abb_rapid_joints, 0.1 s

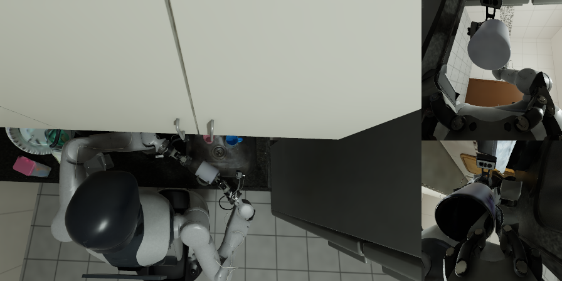R joints -137 -70 133 -117 48 -24 71, 224 -307 301, 69 71 12, 22 -4 -98, 7. L joints 158 86 -140 -85 -100 -34 -44, 269 -195 356, -48 -87 -15, -10 -12 99, 119. Camera 158 -301 1424, 22 1 -98, 4 -100 0
T_ROB_R: MoveAbsJ [-137.0,-70.3,132.5,-117.0,47.7,-23.5,71.4], vmax, fine, tool0;
T_ROB_R: g_MoveTo 6.9;
T_ROB_L: MoveAbsJ [158.5,86.2,-140.3,-84.6,-100.4,-34.4,-44.0], vmax, fine, tool0;
T_ROB_L: g_MoveTo 119.0;

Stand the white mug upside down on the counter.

T_ROB_R: MoveAbsJ [-138.2,-68.9,131.0,-116.9,49.6,-25.2,70.6], vmax, fine, tool0;
T_ROB_R: g_MoveTo 0.0;
T_ROB_L: MoveAbsJ [159.6,86.9,-140.8,-83.6,-101.4,-34.1,-44.6], vmax, fine, tool0;
